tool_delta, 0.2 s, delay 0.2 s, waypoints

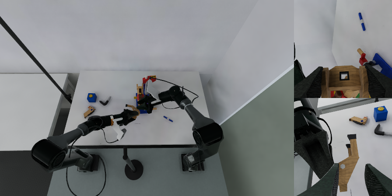R -30 755 387, -85 52 -4, 8 20 98, 36. L -62 807 344, 85 37 36, -33 93 -17, 55. Camera 980, 1 87 50, 100 -1 0

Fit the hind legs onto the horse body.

R499498500502500500501 L515509506499508501459
